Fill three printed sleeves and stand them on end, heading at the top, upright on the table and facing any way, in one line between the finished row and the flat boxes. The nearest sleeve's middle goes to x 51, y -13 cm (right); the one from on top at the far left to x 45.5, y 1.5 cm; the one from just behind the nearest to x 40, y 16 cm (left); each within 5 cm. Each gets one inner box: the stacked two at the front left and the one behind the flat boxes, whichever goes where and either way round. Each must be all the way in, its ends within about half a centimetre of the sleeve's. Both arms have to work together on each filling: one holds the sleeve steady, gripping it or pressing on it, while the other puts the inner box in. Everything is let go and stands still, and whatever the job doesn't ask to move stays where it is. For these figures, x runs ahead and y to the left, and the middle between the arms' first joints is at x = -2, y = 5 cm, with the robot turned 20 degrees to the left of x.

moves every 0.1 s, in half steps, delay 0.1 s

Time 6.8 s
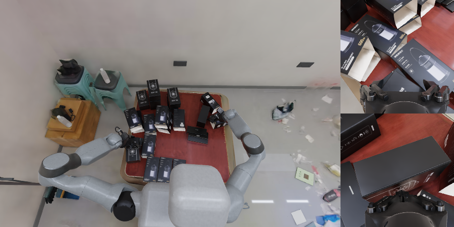C562 R588833413465589531567500575000e617715310 L444812356538586533566500425090e375688280

R525444493 L504438516504486498493
R529434492 L494452519503470496493
R538410483 L486476516503456494483e488514467
R543392471 L481488523507448495487e491514479
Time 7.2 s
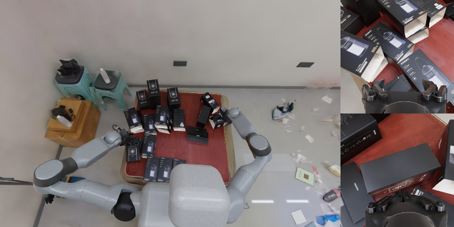C562 R593822410465589530566501575000e623708306 L442801360533585541577500437082e373689273

R525388461507500511514 L478500517505446495480
R502396453512500519509 L482500518507444495486
R468418435514498531519 L482498520508444497480
R437428429517496542513 L484498516506446497486
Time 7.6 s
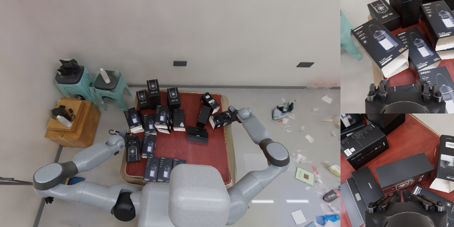C562 R594802401457583534565503576010e634700292 L436800366514582556597501476059e372692272

R424442419514494551525 L480498521508448499480
R423446417511492553518 L480500521508448499486
R423448417504492552527 L480502519506446499480
R421450417502490552519 L481500523506448501486
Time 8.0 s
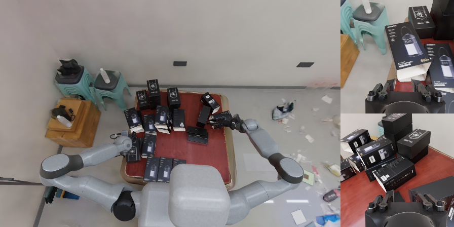C562 R574787384425555537555521581041e643704274 L429799371486578561597499524033e377690284

R420450419498486553527 L490518517504468501490
R421456417494484553519 L499538508502486502500
R424456425494484549524e500530498 L496530499498494502500
R429464428489484544516 L500512500
